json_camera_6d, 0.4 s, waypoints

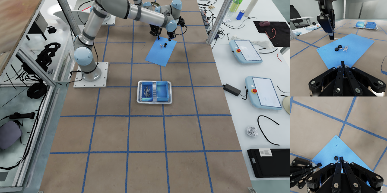R 218 -501 1326, 0 48 88, 37 82 -44, 4. L 127 -547 1410, 36 92 13, -90 38 -21, 0. Camera 993, 0 -48 -88
{"right": {"position": [0.218, -0.501, 1.326], "rotation": [0.928, -0.326, 0.183, 0.374, 0.815, -0.442], "gripper": 0.004}, "left": {"position": [0.127, -0.547, 1.410], "rotation": [0.241, 0.043, -0.970, -0.901, 0.382, -0.207], "gripper": 0.000}}

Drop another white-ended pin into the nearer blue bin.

{"right": {"position": [0.220, -0.494, 1.318], "rotation": [0.936, -0.309, 0.167, 0.351, 0.823, -0.447], "gripper": 0.000}, "left": {"position": [0.127, -0.546, 1.412], "rotation": [0.247, 0.046, -0.968, -0.901, 0.380, -0.212], "gripper": 0.000}}
